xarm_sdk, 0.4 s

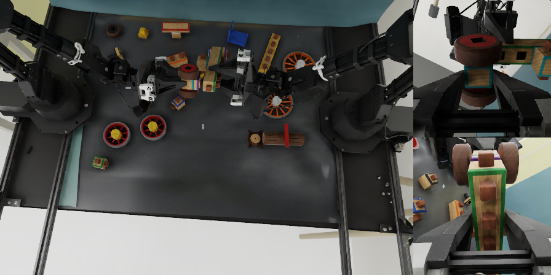R 49 -12 181, 8 100 -4, 48 -1 88, 31. L 19 63 200, -6 -100 5, 87 -8 -49, 31. Camera -307 -14 811, 27 1 -96, 7 -100 1
right.set_servo_cartesian([49.5, -11.7, 180.8, 92.6, -28.3, 173.9])
right.set_gripper_position(408)
left.set_servo_cartesian([19.2, 62.8, 199.8, -84.0, 60.2, -178.2])
left.set_gripper_position(401)

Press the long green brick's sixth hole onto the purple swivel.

right.set_servo_cartesian([49.5, -9.1, 180.7, 92.6, -28.3, 173.9])
right.set_gripper_position(0)
left.set_servo_cartesian([19.1, 62.8, 199.6, -84.0, 60.3, -178.2])
left.set_gripper_position(0)
